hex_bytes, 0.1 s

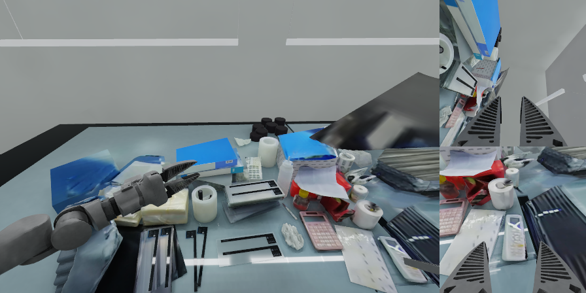R 652 601 297, 8 76 64, 99 1 -13, 104. L -89 366 480, 78 -2 63, -13 -98 14, 41. Base. Camera 699, 0 50 87, 100 0 0

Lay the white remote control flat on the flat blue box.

7E780A7F57FB80B7FE218800800800800800800A71800800800
